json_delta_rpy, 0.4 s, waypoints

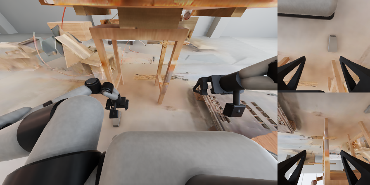R 321 -243 -275, 57 2 -82, -4 100 -1, 89. L 351 188 -495, -2 0 -100, -5 100 0, 89. Base. Camera 63 58 -37, 70 0 -71, 0 -100 1

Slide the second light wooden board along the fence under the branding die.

{"base": {"forward": 14.5, "left": -9.3, "turn_left": 0.0}}
